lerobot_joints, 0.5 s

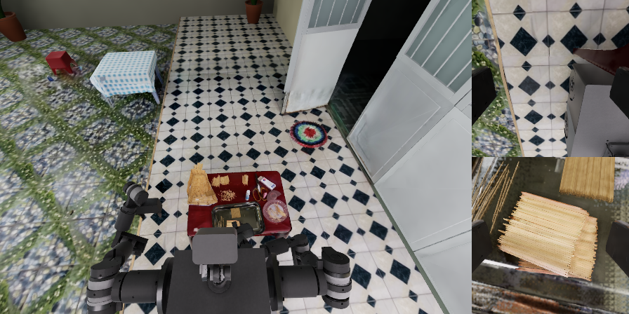R joints 132 -92 -9 101 3 -92 -93, 333 -44 31, 61 19 -77, 30 -96 0, 86. L joints -120 -77 112 -114 -33 135 -39, 372 412 127, -3 -1 -100, 4 -100 1, 86. Camera -92 -48 1234, 62 -2 -79, -3 -100 0
{"right_j1.pos": 132.2, "right_j2.pos": -92.2, "right_j3.pos": -9.2, "right_j4.pos": 101.3, "right_j5.pos": 2.5, "right_j6.pos": -91.9, "right_j7.pos": -93.2, "right_grip.pos": 100, "left_j1.pos": -119.8, "left_j2.pos": -77.0, "left_j3.pos": 111.7, "left_j4.pos": -113.6, "left_j5.pos": -32.7, "left_j6.pos": 135.2, "left_j7.pos": -39.5, "left_grip.pos": 100}

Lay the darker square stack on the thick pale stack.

{"right_j1.pos": 143.3, "right_j2.pos": -91.1, "right_j3.pos": -0.7, "right_j4.pos": 94.3, "right_j5.pos": 10.1, "right_j6.pos": -81.1, "right_j7.pos": -102.7, "right_grip.pos": 100, "left_j1.pos": -119.8, "left_j2.pos": -77.0, "left_j3.pos": 111.7, "left_j4.pos": -113.6, "left_j5.pos": -32.7, "left_j6.pos": 135.2, "left_j7.pos": -39.5, "left_grip.pos": 100}
